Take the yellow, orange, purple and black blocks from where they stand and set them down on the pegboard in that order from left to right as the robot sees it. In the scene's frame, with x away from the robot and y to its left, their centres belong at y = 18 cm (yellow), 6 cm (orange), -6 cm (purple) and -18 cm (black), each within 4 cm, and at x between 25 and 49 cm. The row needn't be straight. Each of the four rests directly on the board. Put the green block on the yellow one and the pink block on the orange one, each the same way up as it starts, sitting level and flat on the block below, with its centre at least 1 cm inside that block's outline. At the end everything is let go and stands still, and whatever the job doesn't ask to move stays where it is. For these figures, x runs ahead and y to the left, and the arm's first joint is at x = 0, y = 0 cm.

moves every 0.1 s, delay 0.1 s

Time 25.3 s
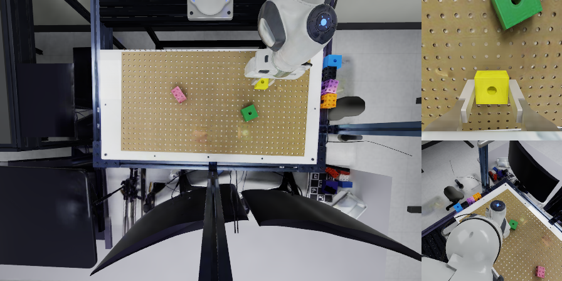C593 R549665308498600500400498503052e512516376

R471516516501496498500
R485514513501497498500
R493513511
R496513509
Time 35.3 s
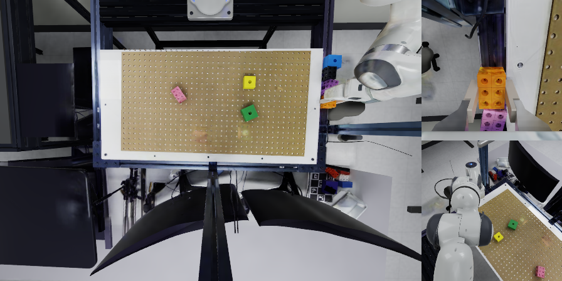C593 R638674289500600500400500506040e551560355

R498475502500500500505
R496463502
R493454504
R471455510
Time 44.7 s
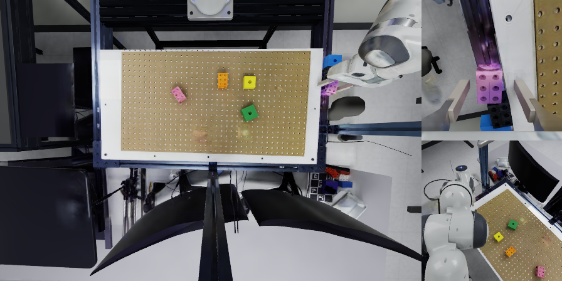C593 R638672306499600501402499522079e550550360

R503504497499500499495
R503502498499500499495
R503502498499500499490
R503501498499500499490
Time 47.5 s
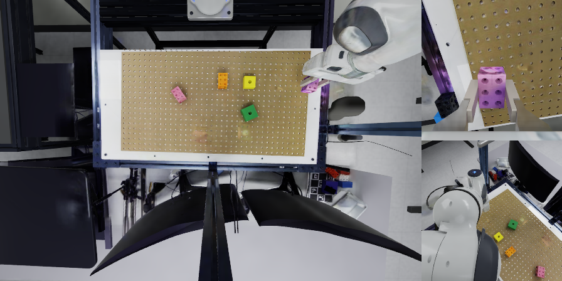C593 R595653303498600499402498517041e525523372

R398483522502495498500
R398486520501495497500
R398487518501495497500
R399489516500494497500
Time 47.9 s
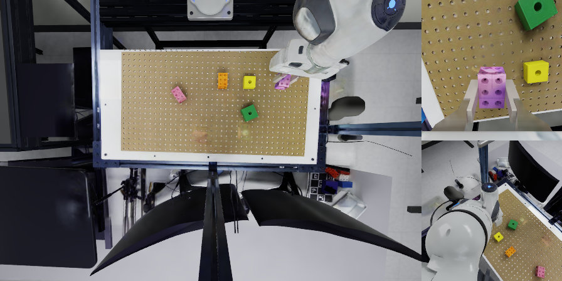C593 R564650306498600500401498513041e512515382

R400490516500494497500
R402493516500495497500
R403495516500495497500
R404499515500495497500
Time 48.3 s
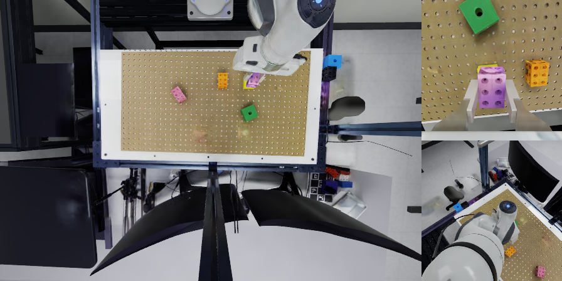C593 R534650308498600501400498509041e503511391

R405502514499495497500
R407508513499495497500
R408513512499494498500
R416523510499494499500
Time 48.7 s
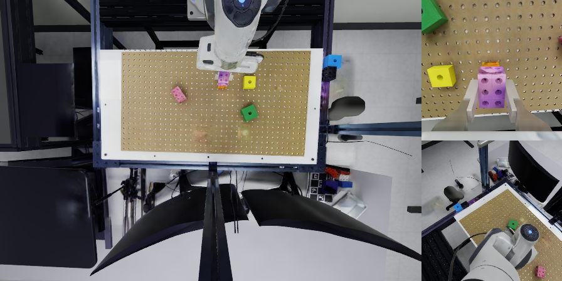C593 R504653310500600501400500506041e497510394

R423531509499494499500
R445537506500494500500
R463542504501495500500
R483538501501496500500
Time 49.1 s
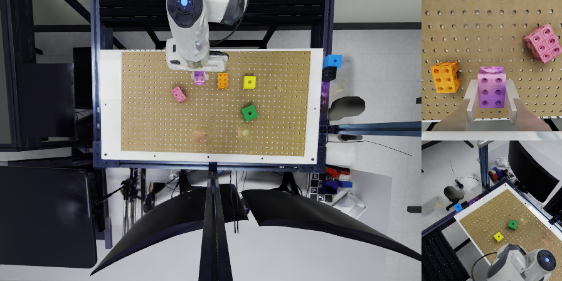C593 R483660313500600499400500502041e494511390

R494533499501497499500
R498524498
R500517496
R501512495
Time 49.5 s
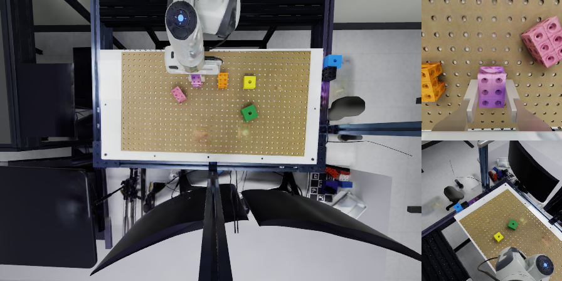C593 R482669314499600500400499501041e494513381

R501509495
R501506496500498499539
R500505497500498499539
R500504498500498499527
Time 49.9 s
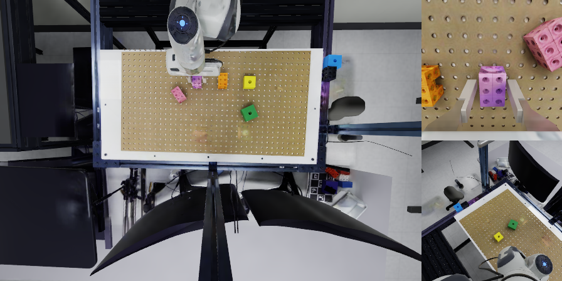C593 R482670313499600500400499501073e494514378

R500503498500498499507
R500503498
R500503498
R500503498
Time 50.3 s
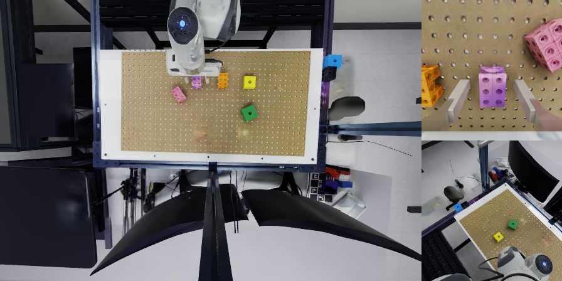C593 R482670313499600500400499500079e494514378

R499503499
R499502499
hold
hold
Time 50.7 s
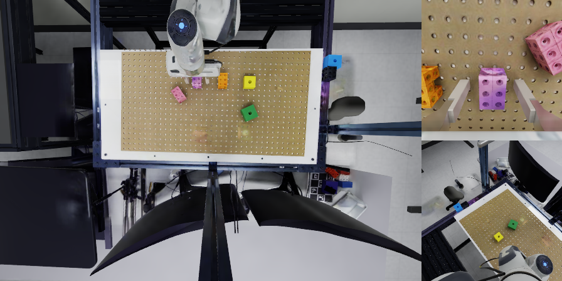C593 R482671312500600500400500499079e494515377

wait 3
R501487501
R501475501
R503465501
R505456503
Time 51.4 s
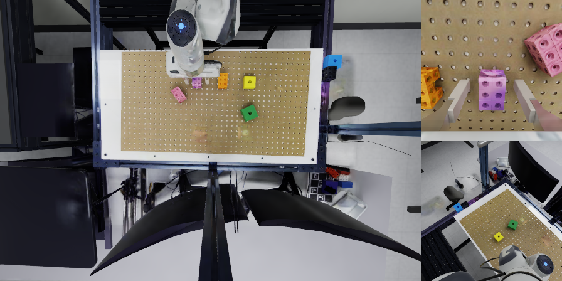C593 R482669311500600500400500498079e494514379

R526456506
R546460509
R571469513500503500500
R588476516
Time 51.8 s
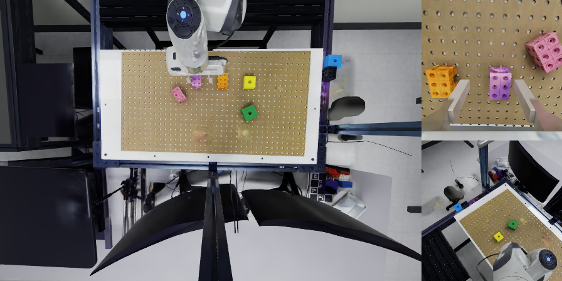C593 R491659310501600499400501499079e495511388

R595483519
R595486519
R593489517
R591490515501503501500
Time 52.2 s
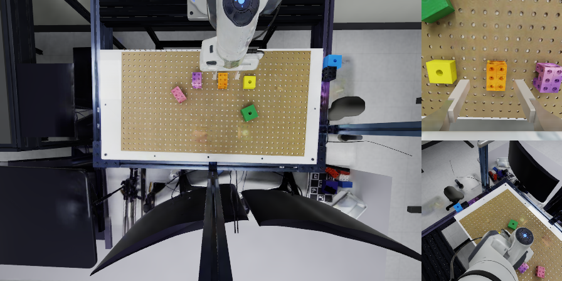C593 R521656313501600499400501498079e500510393

R591490511501503501500
R591492508502504501500
R592497507502504501500
R593502505503504502500
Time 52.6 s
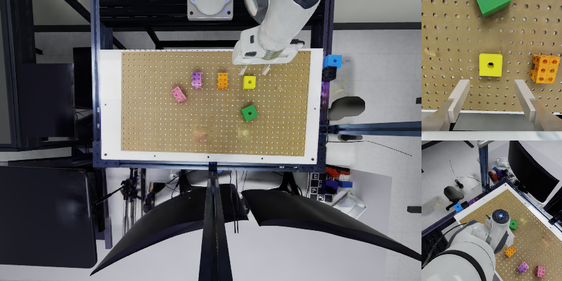C593 R549653316502600498400502498079e506511392

R593505504503504502500
R593507503503503503500
R592508501502503503500
R591509499501503504500
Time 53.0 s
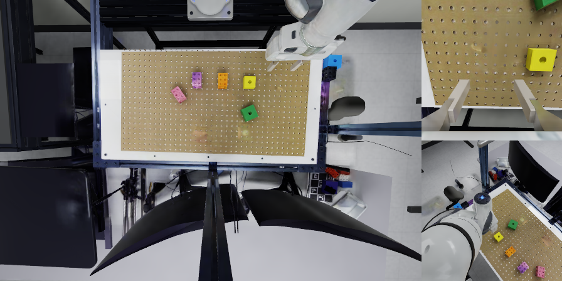C593 R579653319504600500400504500079e515514385

R591510498500503504500
R591511498500503504500
R592513497500503504500
R592515496500503504500
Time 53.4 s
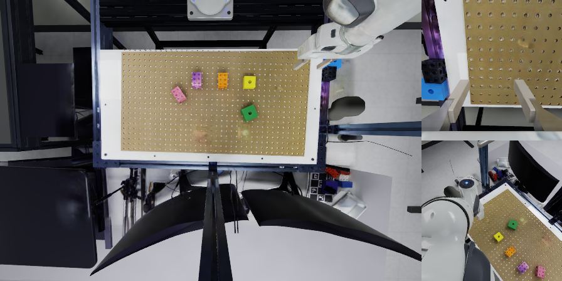C593 R607655322504600501400504501079e527522376

R586518495499502504500
R580521494498502505500
R559523492498503505500
R541524490497503505500
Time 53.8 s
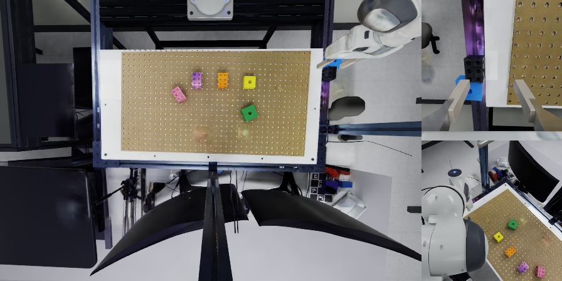C593 R632659324504600503400504501079e539532370

R519517487497503505500
R505509486496503505500
R497501487496502505500
R495496489496502505500
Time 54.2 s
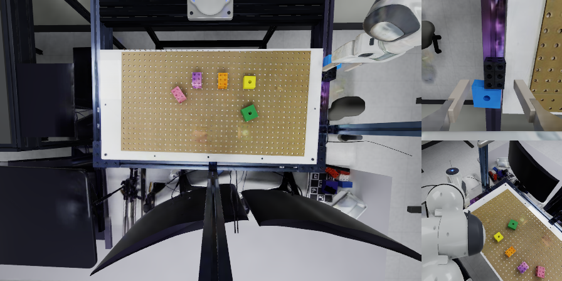C593 R638665323504600504400504501079e545539367

R494495491496502505500
R494496493496502505500
R495497494496502504500
R497499497497501502500
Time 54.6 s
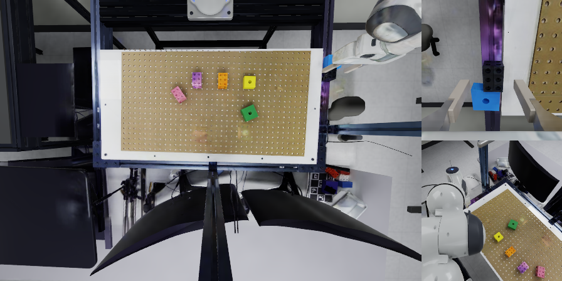C593 R637664321501600501400501502079e546539367

hold
hold
hold
hold
